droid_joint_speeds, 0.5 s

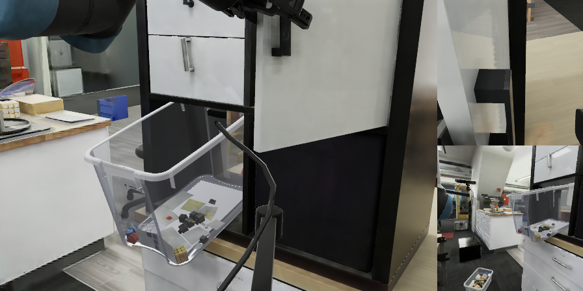R joints -250 -94 92 -141 -44 -29, 485 -417 563, 87 -27 -42, -30 -96 1, 85. Camera -113 -741 570, 77 57 -28, 59 -80 0

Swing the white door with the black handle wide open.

[-0.04, 0.03, -0.03, 0.03, 0.03, -0.03, 0.00]
